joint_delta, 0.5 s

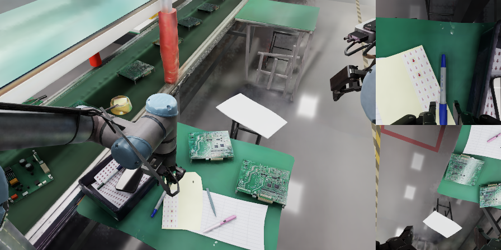R joints -73 -54 -112 -78 82 16, 374 -377 421, 47 -1 -88, 0 100 -1, 88. L joints -109 -92 -128 -54 91 -3, 330 64 69, -6 3 -100, 27 96 1, 27. Camera -100 -66 756, 71 9 -70, 12 -99 0

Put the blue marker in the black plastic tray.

L489474419646514496501
